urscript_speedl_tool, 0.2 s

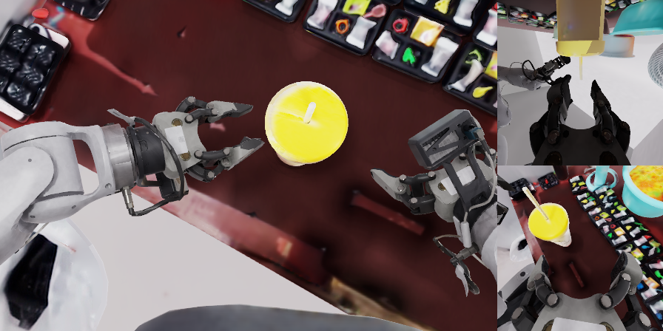R 204 843 169, -45 56 70, 84 1 54, 120. L 0 825 185, 94 24 26, -27 0 96, 34. Camera 1062, 0 99 16, 100 0 0

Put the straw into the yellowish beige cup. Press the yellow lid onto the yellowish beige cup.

speedl(in_tool([0.000, 0.000, 0.000, 0.00, 0.00, 0.00]), a=5) # right
rq_move(0) # right
speedl(in_tool([0.007, 0.003, -0.049, 0.00, 0.00, 0.00]), a=5) # left
rq_move(181) # left
